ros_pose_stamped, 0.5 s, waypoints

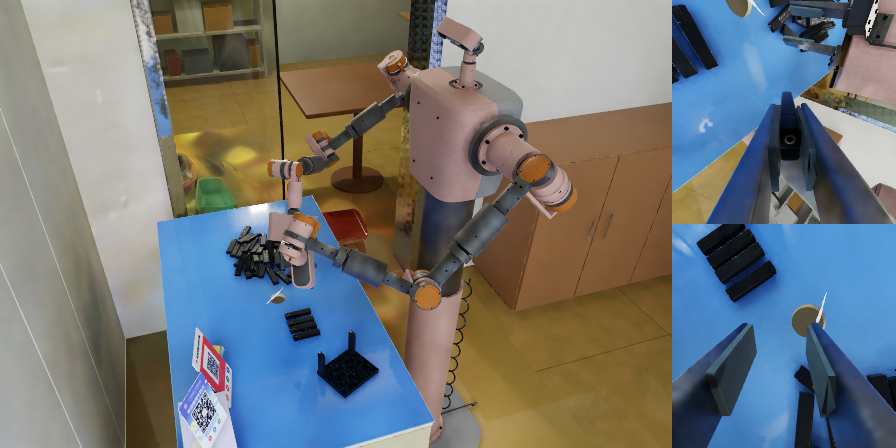R 521 -20 103, 25 43 -87, 83 -55 -4, 33. L 494 110 201, -34 -63 -69, -15 -69 71, 10. Camera 825 1243 1141, -28 -78 -56, -94 34 0
right_pose: {position: {x: 0.5214, y: -0.0196, z: 0.1027}, orientation: {x: -0.854, y: -0.453, z: -0.217, w: 0.138}}
right_gripper: {position: 0.0330}
left_pose: {position: {x: 0.4939, y: 0.1099, z: 0.2008}, orientation: {x: 0.910, y: -0.137, z: -0.133, w: 0.369}}
left_gripper: {position: 0.0098}

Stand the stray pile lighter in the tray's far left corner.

right_pose: {position: {x: 0.4947, y: -0.1004, z: 0.0433}, orientation: {x: -0.905, y: -0.426, z: -0.012, w: 0.006}}
right_gripper: {position: 0.0318}
left_pose: {position: {x: 0.4939, y: 0.1100, z: 0.2007}, orientation: {x: 0.910, y: -0.136, z: -0.133, w: 0.369}}
left_gripper: {position: 0.0000}
